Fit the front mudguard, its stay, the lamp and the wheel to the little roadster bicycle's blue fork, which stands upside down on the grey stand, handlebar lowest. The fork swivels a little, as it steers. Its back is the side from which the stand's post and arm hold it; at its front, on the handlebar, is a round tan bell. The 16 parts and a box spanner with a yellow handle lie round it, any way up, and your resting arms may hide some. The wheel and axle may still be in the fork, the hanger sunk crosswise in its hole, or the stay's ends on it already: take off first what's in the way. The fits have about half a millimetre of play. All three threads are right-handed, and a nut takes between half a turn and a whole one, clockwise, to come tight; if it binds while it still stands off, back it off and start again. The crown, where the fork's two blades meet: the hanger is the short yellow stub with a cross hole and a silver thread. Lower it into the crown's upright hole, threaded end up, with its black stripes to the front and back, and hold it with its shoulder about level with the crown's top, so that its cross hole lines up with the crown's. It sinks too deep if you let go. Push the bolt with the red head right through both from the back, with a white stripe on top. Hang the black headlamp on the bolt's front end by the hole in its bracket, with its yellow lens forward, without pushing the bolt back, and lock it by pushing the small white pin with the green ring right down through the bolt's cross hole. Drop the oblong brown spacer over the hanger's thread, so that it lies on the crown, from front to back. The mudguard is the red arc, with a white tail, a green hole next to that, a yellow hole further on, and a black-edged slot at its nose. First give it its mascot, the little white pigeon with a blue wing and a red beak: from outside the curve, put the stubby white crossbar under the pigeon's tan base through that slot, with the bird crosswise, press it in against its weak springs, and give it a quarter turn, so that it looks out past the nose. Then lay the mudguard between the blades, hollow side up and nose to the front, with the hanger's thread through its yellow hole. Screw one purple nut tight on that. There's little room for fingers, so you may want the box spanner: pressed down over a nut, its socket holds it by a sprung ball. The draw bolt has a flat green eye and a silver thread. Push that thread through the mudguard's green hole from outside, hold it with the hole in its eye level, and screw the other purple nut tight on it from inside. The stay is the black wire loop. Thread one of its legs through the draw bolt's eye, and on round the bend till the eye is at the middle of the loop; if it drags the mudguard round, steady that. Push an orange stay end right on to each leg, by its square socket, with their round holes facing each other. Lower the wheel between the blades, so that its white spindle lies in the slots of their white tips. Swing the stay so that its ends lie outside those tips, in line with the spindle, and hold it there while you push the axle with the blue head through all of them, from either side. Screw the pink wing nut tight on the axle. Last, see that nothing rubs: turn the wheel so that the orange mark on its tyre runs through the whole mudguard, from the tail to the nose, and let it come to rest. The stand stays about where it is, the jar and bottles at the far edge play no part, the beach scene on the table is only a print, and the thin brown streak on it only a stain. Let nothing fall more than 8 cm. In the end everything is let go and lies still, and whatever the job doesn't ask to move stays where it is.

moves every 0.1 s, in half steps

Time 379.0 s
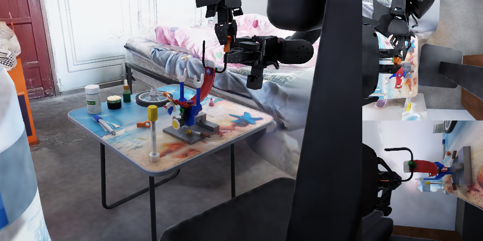C524 R536558494424498435565500424004e635504522 L536547494514597481424498435022e473477441

L496504499497500492490
L498504500
L498504498
L498504498
L498504498
L498504498
L498504498
L498504498
L498502500
L498498500
hold
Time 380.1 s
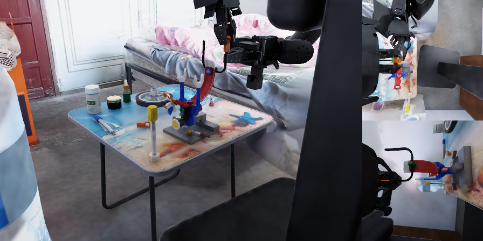C524 R536558494424498435565500424005e635504522 L536547494517597480424499435022e472478441

hold
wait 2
L498500500500500500514
L498500500500500500513
L498500500500500500512
